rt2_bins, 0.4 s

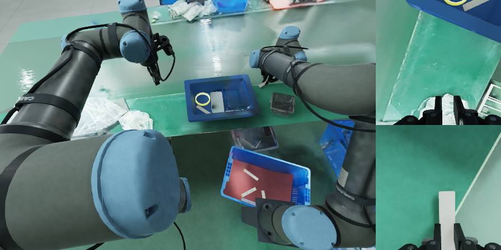R 744 -301 27, 0 0 -100, 76 65 -1, 18. L 500 282 262, 0 0 -100, -82 -57 0, 17. Camera 23 44 797, 44 11 -89, 12 -99 -7

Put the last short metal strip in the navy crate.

0 105 151 194 127 130 104 254 128 128 128 128 128 128 206
